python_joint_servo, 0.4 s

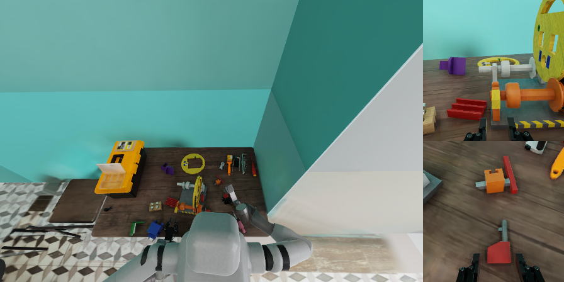R joints 14 50 -54 -122 64 36 -40, 386 -99 21, 62 31 -72, 43 -90 -1, 48. L joints 54 56 33 -112 4 -48 57, 214 258 77, 99 -13 0, -13 -99 0, 27. Camera -48 -1 1192, 64 1 -77, 0 -100 -1
right.servo_j([0.243, 0.866, -0.938, -2.126, 1.116, 0.624, -0.698])
right.gripper.move(0.048)
left.servo_j([0.950, 0.970, 0.582, -1.953, 0.073, -0.835, 1.001])
left.gripper.move(0.027)

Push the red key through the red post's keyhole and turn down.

right.servo_j([0.251, 0.845, -0.945, -2.096, 1.104, 0.622, -0.695])
right.gripper.move(0.004)
left.gripper.move(0.028)
